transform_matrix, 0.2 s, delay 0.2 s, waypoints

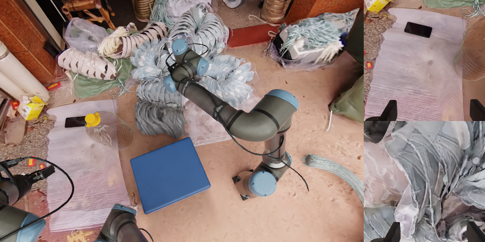R 695 -295 217, 2 -18 -98, 99 13 0, 81. L 376 458 447, 48 -2 -88, 1 -100 3, 88. Camera 117 -25 1172, 33 -13 -94, -36 -93 0
right matrix: -0.127 0.992 0.022 0.695 0.976 0.129 -0.175 -0.295 -0.177 -0.001 -0.984 0.217; gripper: 0.081
left matrix: 0.878 0.005 0.478 0.376 0.018 -1.000 -0.023 0.458 0.478 0.029 -0.878 0.447; gripper: 0.088

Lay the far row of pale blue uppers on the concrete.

right matrix: -0.127 0.992 0.021 0.693 0.976 0.129 -0.176 -0.305 -0.177 -0.002 -0.984 0.155; gripper: 0.080
